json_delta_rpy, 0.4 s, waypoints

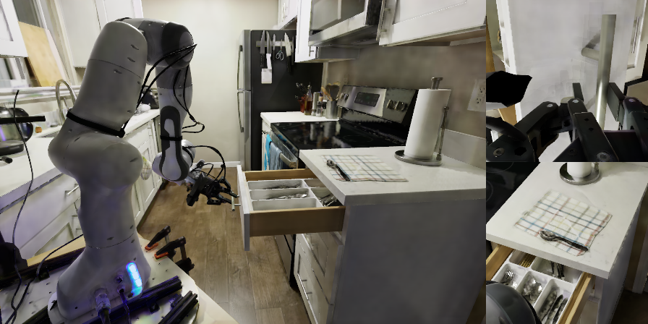R 476 62 -127, 61 -59 -53, -38 36 -85, 30. Camera -139 -565 362, 69 63 -35, 67 -74 -2

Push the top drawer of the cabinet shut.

{"arm": {"position": {"x": 6.4, "y": 3.2, "z": -11.4}, "rotation": {"roll": 1.0, "pitch": 0.7, "yaw": 0.3}, "grip": 0.00}}
